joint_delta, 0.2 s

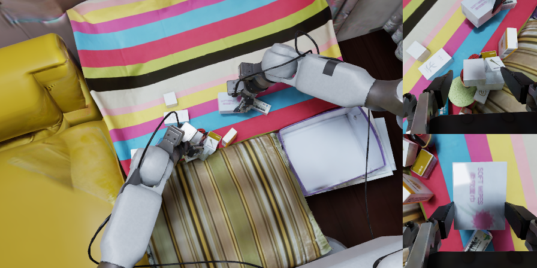R joints 12 73 -69 54 41 -38 -43, 600 12 70, 8 30 -95, 97 -26 1, 65. L joints 14 -30 37 -97 -48 40 24, 513 188 133, 33 -42 -85, -79 -61 0, 68. Camera 196 259 1363, 25 -8 -97, -32 -95 0

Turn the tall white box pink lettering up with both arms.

R483537490420492539483485 L509479513534512478502499
